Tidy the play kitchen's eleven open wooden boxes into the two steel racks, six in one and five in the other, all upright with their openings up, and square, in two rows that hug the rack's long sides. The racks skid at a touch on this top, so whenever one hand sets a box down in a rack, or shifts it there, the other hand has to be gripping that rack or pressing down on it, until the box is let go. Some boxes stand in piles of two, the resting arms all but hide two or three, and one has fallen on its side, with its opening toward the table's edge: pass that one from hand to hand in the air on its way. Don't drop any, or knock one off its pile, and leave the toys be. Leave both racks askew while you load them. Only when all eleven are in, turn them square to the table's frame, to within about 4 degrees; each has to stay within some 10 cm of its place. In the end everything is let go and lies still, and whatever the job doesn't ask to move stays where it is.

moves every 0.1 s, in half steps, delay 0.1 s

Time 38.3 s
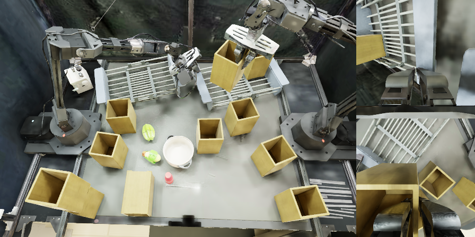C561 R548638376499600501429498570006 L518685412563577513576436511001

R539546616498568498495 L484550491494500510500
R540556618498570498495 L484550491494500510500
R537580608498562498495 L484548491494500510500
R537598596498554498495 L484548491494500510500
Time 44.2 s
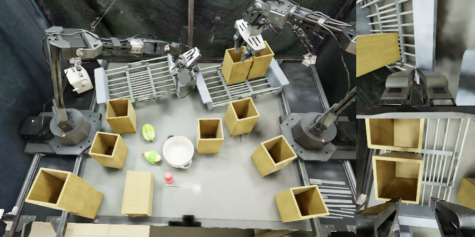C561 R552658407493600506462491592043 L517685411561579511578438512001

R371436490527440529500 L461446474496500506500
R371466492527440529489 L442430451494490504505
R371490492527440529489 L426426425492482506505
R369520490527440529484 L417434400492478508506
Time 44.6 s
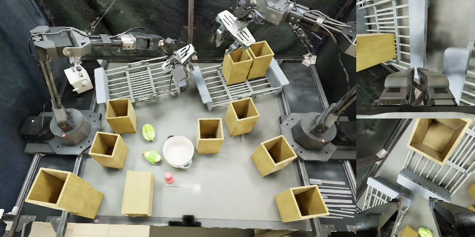C561 R529651405469594517432466565031 L505675403555583512579444524005

R371540490527442527489 L414444384490478510505
R373570488525442527482 L410454382491476512505
R375590486525442525487 L407458386491474514500
R387612491519456519490 L407458388491474514505
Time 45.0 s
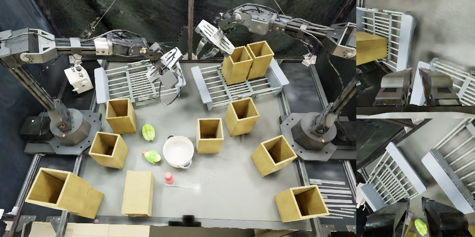C561 R510660405451585518422448534010 L492666385548586515577450540011

R400618499513468517500 L407458388491474514500
R424604506506482510500 L407460390491472514506
R444588509502492506500 L407460388491472514500
R464548500 L407462392491474514506
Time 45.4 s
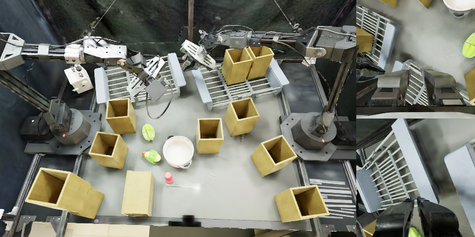C561 R498680406444582515421442521003 L476657366539591516571460558018

R474514497 L407466392489474515500
R480494497 L407464392489474517506
R482490495 L407462392491474516500
R482490495 L411458392491474514506
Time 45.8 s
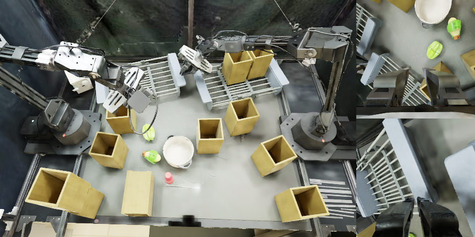C561 R497683406444582514421442521003 L459650346528595514561471574025

R484492495 L413456392491474512500
R488494495 L413454392491472512505
R492494496 L413454390491472512500
R496498498 L413454388489474515506
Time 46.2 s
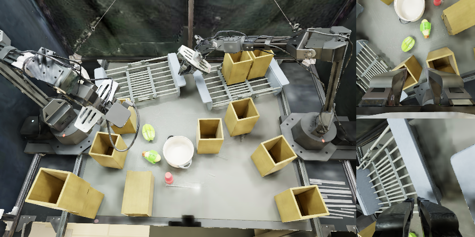C561 R495682406443581514422441520003 L442642327518598511546481587031

L415456388489474515500
L415460388491474514506
L415460386491474514500
L415462388493474514505
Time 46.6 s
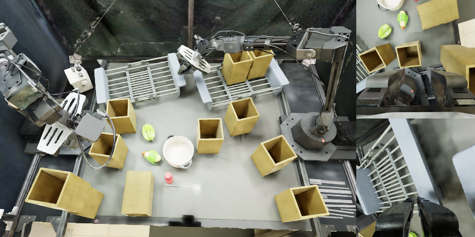C561 R495682406443581515422441519003 L426633307509600504530493595039

L415462388493474514500
L438498415494484510500
L461530442498490506500
L485532469
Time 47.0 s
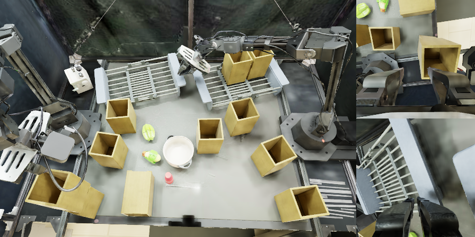C561 R495682406442580515422441519003 L414630293503600498518501598042

L495526484
L502516492
L502516494
L500514494
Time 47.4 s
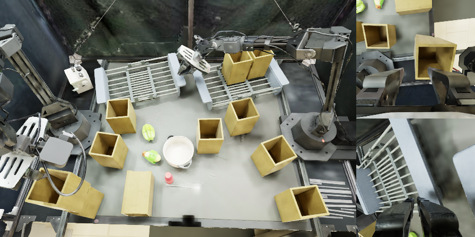C561 R495682406442580515422441519003 L413632291502600499516501599042

L502510496
L502506498
L502504500
hold
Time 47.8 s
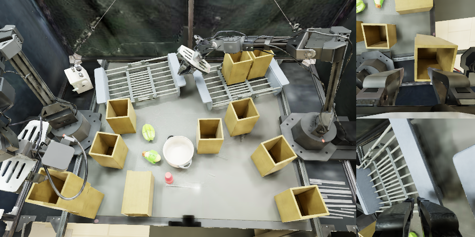C561 R495682406442580515422441519003 L414633291502600501517499599042

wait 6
R500512502 L502524500
R500522502 L500548498
R502532500 L500560498498502500491
R506538498 L500560500498502500491
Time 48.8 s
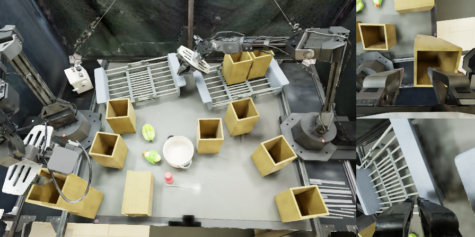C561 R494684406442580515422440519003 L414642290501600502517498599036

R508540498 L500552502496502500486
R506540496 L498546502496502500490
R508544498 L500526502496500498494
R508548498 L500508502
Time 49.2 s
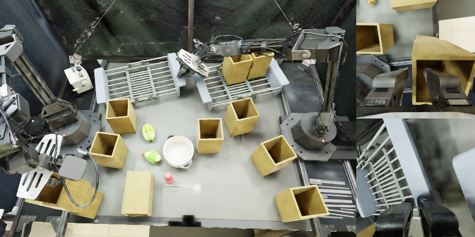C561 R493687406440579516423438518003 L413650290501600502517498599024

R512548495496500494500 L500496502
R514544491496500492500 L500494502
R518544489494500490500 L500494504498500500476
R518542491496500490500 L502494502498500500476
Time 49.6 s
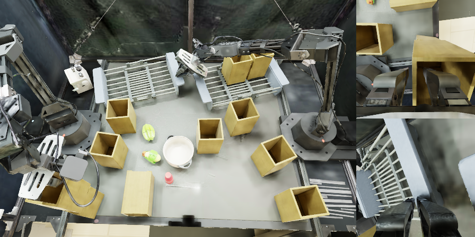C561 R492687407439577517425436518002 L413650290501600501517499599010

R518540489494500490500 L500496502500500500489
R519542487494498490500 L500496500498502500494
R519544487494498490500 L502498500500502500494
R520544489494500490500 L502498500500500500494
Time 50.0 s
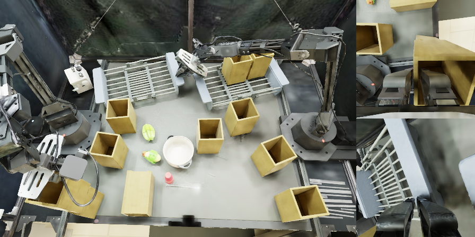C561 R492687408439577517425436517002 L413649290501600501518499598006

R519544487494500490500 L500466504
R519546487494500490500 L502432506
R517544487494500490500 L508422544498496498494
R519544487494500490500 L512430582498492498494
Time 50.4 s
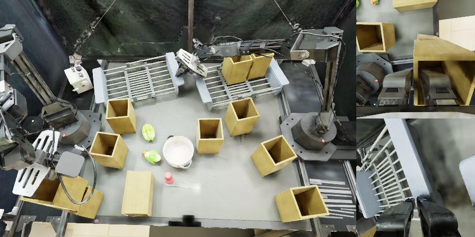C561 R492687408438577518425436517002 L413642293501600502518498598006

R519544487494498490500 L517448615498488498494
R521546487493498488500 L518466629498486498494
R519544487494500490500 L517484639500486500494
R519544487493498488500 L515492641502486502494
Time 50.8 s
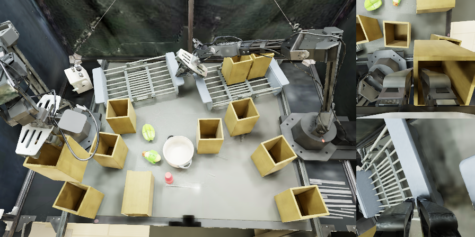C561 R492687408438577518425436517002 L416633319502600499510500599006

R519542487494500490500 L514496637502486502494
R519544487494500490500 L514498633502484502494
R519544487493500488500 L512502624502486502494
R519544487494500490500 L513506617502484504494
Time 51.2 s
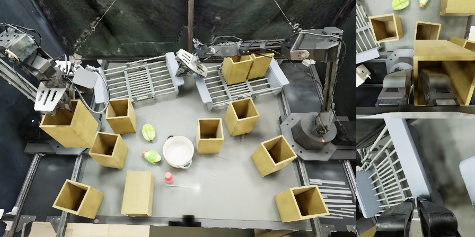C561 R492687408439577518425436517002 L418632340503600500504500600006

R519544487494498490505 L513506616502486504494
R520542489494498490505 L513508616502486504494
R519544487491498488505 L514510619500484504494
R519544487493498488505 L518512625500484504494
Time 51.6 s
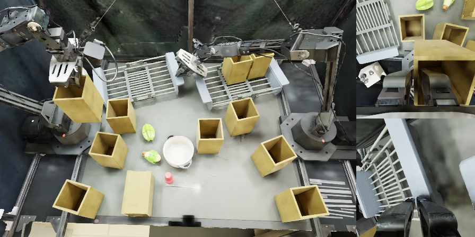C561 R492687408438577518425436517002 L419633361502600502498498600006

R519542487494498490505 L522512633498484502494
R521544485494500490505 L525512639498486502494
R519542487494500490505 L525516643498486500494
R520544489493500488505 L525518643498486500494
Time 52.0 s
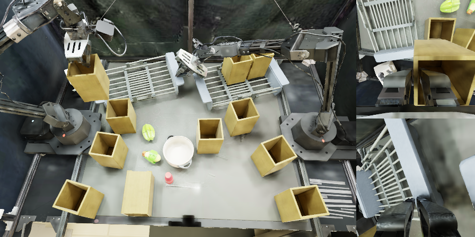C561 R492687408438577518425436517002 L422635385500600502490498599006

R519544487493500488505 L523522643500486498494
R519544487494498490505 L523526643500486498494
R519544487492498490505 L520538637500488498494
R519544487492498490505 L518550631500490498494
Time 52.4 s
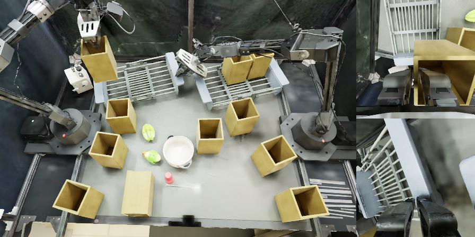C561 R492687408438577518425436517002 L424640410500600502481498598006

R519546487493500488505 L513578600500492498494
R521544487493498488505 L505602570500494498494
R519542487493498488505 L500598536
R519542487494498490505 L499588512
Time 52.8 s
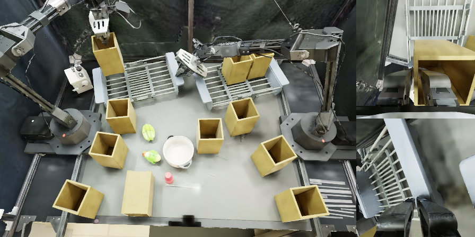C561 R492687408438577518425436518002 L424655424500600503477497597006

R521544487493498488505 L500552502
R520544489494500490505 L502528498
R520544489494500490505 L502512498
R519544487493500488505 L500508500
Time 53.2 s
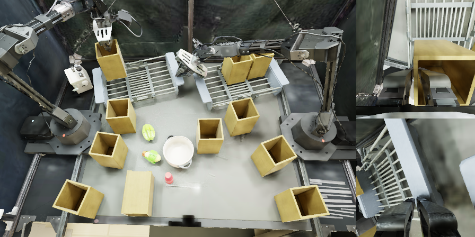C561 R492687408438577518425436517002 L424660424500600503478497597006

R520542489494500490505 L502508500
R519544487494498490505 L504506498
R522544489494498490505 L502506500
R519542487494498490505
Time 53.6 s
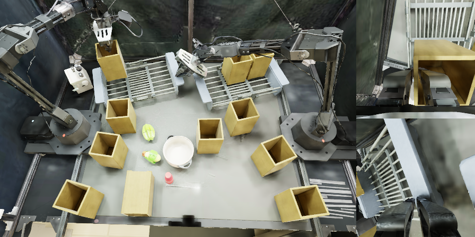C561 R492687408438577518425436517002 L424661424500600502477498597006

R519542487494500490505
R522544489493500488505
R519542487494500490505
R520542489494500490505
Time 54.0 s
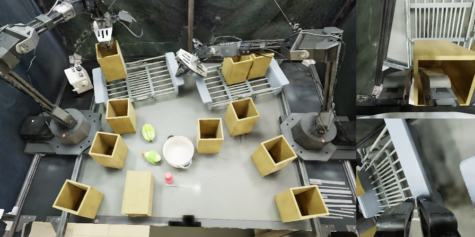C561 R492687408438577518425436517002 L424661424500600502478498597006

R522542489494500490505 L494500498
R521544487494498490505 L488502497
R519542487494498490505 L484502497500498498494
R521544487493500488505 L482498497
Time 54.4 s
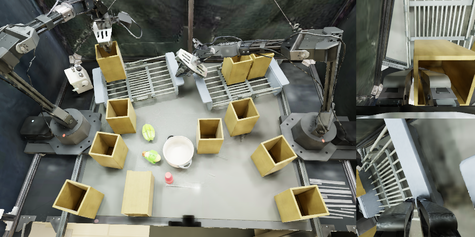C561 R492687408438577518425436517002 L423663424500600500478500597006

R521544487493500488505 L488506499
R521544487493500488505 L494518496
R522544489493498488505 L498526498
R521544487494498490505 L500530500
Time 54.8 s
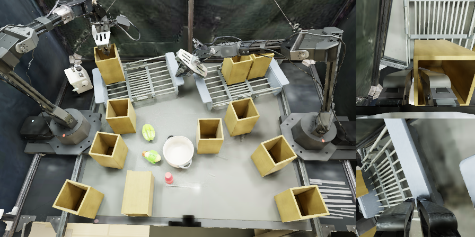C561 R492687408439577518425436518002 L421667423500600500477500597006

R519544487494498490505 L498532506
R519544487491498488505 L492536510
R519544487493500488505 L490538510
R521544487493500488500 L490538510
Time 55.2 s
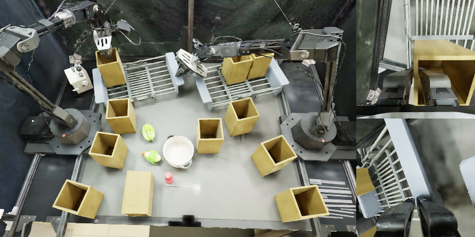C561 R492687408439577518425436517002 L420673425501600502477499597006

R520542489494500490500 L496534508
R521544487494498490505 L498530504
R522544489494498490500 L500518500
R520544489494498490505 L500508500
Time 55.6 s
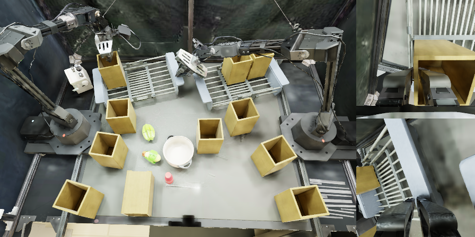C561 R492687408439577518425436517002 L420678426501600502477499597006

R519542487494500490500
R520544489494500490500
R520544489493500488500
R520542489494500490500
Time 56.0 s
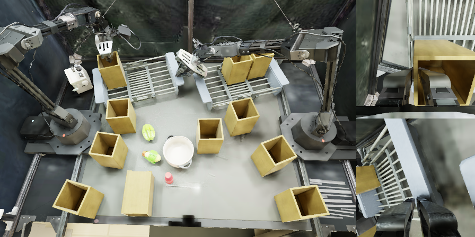C561 R492687408439577518425436517002 L420678426501600502477499597006

R519544487494500490500
R519542487494498490500
R519542487494498490500 L500502498498500502518
R522544489493500488500 L500502498498500500518
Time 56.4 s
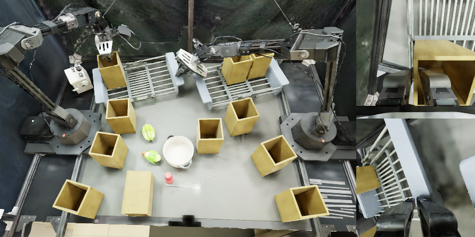C561 R492687408438577518425436517002 L420678426501600502477499597009

R521544487493498488500 L500502498498500500514
R519542487494498490500
R519544487494498490500
R517542487494498490500
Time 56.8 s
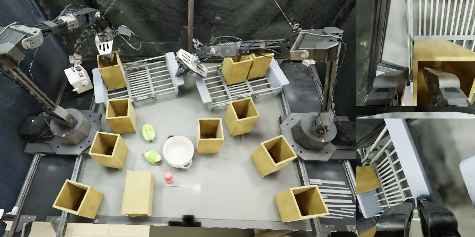C561 R492687408438577518425436517002 L420678426501600501477499597023

R519544487494500490500
R521544487494500490500 L500468502502498500507
R521544487494500490500 L500440502502500500507
R519544485493498488500 L506406492504500500513
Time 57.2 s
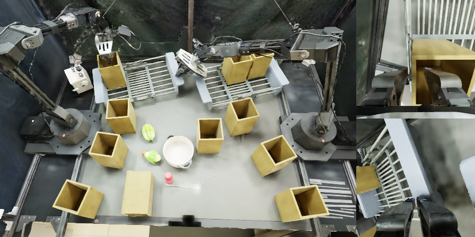C561 R492687408438577518425436517002 L419676425500600499477501597029

R519544487493498488500 L509384480504502498510
R519544487493498488500 L519396443506504498509
R519544487491500488500 L530416409506506498505
R522542489492500490500 L536446380506510500500
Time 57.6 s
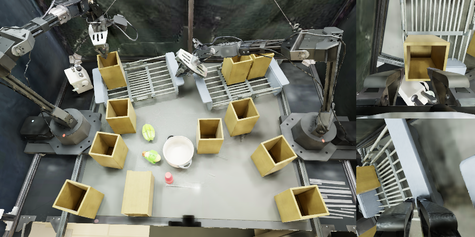C561 R492687408439577518425436517002 L422658414501600501478500598043

R519542487494498490500 L536476362502512500500
R519544485494498490500 L533490356502512500500
R521544487493498488500 L533496356502510500500
R519544487493498488500 L533498354502512500500
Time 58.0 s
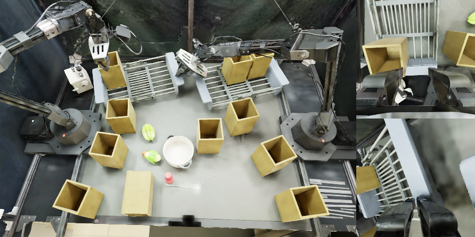C561 R492687408438577518425436517002 L428656392501600501483499598043

R522544489493500488500 L529500356502512500500
R519544487493500488500 L529500356502512500500
R519544487494500490500 L529500358502512502500
R521544487494498490500 L528520369500512502500
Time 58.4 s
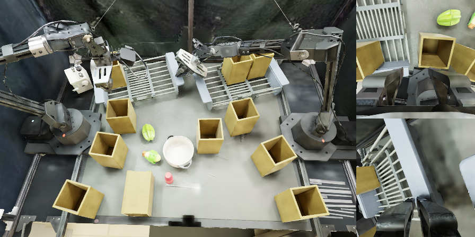C561 R492687408439577518425436518002 L434656366501600501488499599043

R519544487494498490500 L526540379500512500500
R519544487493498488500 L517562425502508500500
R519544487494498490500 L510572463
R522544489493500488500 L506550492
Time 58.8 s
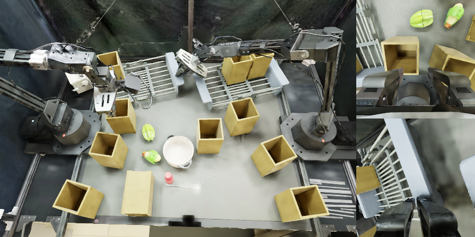C561 R492687408438577518425436517002 L438664350502600501494500600043

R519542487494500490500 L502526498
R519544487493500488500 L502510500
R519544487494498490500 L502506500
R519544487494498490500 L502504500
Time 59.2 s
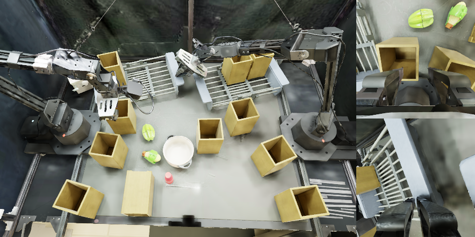C561 R492687408439577518425436517002 L438667350502600501494500600043

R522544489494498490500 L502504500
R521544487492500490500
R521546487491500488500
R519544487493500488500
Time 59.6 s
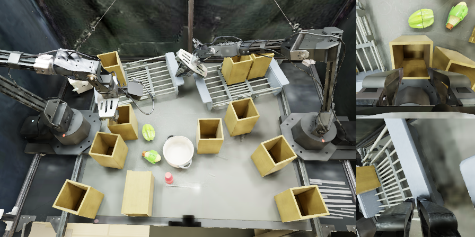C561 R492687408438577518425436517002 L438667350502600501494499600043

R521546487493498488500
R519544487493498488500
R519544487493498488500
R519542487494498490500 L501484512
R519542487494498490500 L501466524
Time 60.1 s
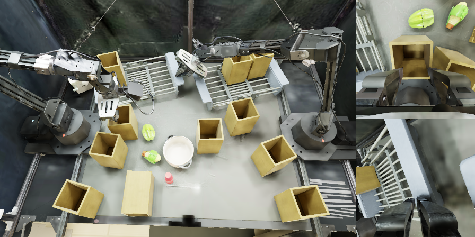C561 R492687408439577518425436517002 L438667350501600501494499600043

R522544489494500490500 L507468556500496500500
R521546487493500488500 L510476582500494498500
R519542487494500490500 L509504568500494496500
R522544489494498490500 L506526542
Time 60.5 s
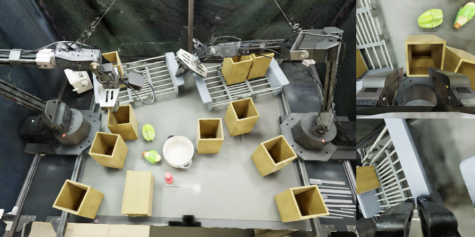C561 R492687408439577518425436517002 L438665361500600502491499600043

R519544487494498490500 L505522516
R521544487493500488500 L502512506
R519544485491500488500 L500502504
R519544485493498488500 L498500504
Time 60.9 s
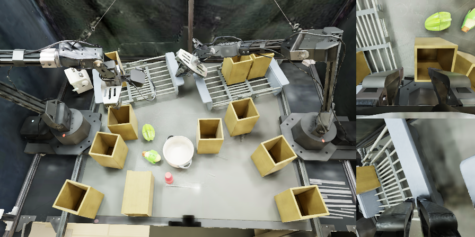C561 R492687408439577518425436518002 L439668362501600502492498600043

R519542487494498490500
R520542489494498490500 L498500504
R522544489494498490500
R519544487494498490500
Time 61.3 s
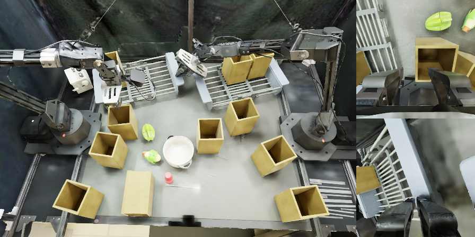C561 R492687408438577518425436517002 L439668363501600502492498600043

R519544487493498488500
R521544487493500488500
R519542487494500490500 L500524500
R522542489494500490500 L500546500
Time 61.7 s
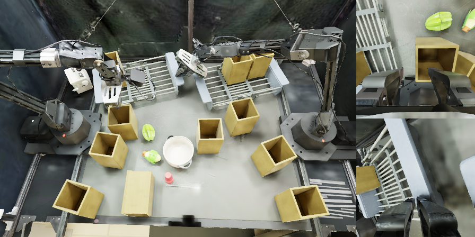C561 R492687408438577518425436517002 L439669363501600502492499600043

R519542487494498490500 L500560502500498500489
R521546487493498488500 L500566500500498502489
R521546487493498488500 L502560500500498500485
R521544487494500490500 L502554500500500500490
